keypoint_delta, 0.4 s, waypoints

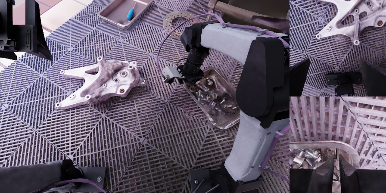R 197 532 323, -7 99 -15, -33 12 94, 8. L -283 256 243, 2 88 47, 100 -1 -3, 87. Camera 565, -1 90 44, 100 1 0

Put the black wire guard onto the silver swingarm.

R500504500499500502502499494 L500500500
